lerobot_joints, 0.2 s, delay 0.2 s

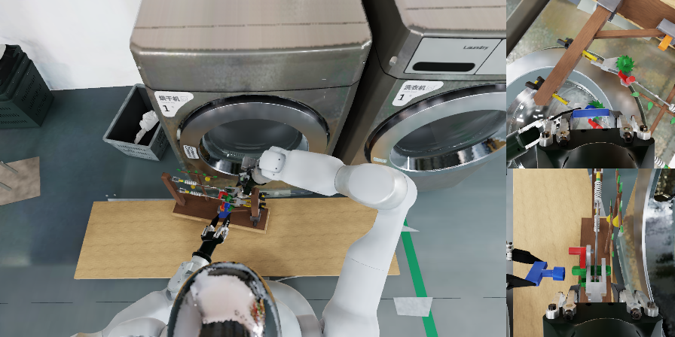R joints 60 71 -111 90 94 -21 -26, 510 34 430, 9 47 -88, 98 -19 0, 45. L joints 73 -39 12 -127 118 20 29, 418 82 415, 91 -37 -20, 20 79 -59, 52. Camera 41 -41 1491, 47 1 -88, -3 -100 -2
{"right_j1.pos": 59.6, "right_j2.pos": 71.0, "right_j3.pos": -110.5, "right_j4.pos": 90.5, "right_j5.pos": 93.9, "right_j6.pos": -21.0, "right_j7.pos": -26.1, "right_grip.pos": 46, "left_j1.pos": 72.6, "left_j2.pos": -38.7, "left_j3.pos": 12.5, "left_j4.pos": -127.0, "left_j5.pos": 118.1, "left_j6.pos": 20.2, "left_j7.pos": 28.5, "left_grip.pos": 53}

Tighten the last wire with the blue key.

{"right_j1.pos": 62.1, "right_j2.pos": 69.5, "right_j3.pos": -110.9, "right_j4.pos": 91.8, "right_j5.pos": 93.5, "right_j6.pos": -21.8, "right_j7.pos": -27.8, "right_grip.pos": 47, "left_j1.pos": 73.7, "left_j2.pos": -36.4, "left_j3.pos": 12.4, "left_j4.pos": -124.8, "left_j5.pos": 118.4, "left_j6.pos": 21.3, "left_j7.pos": 25.6, "left_grip.pos": 11}
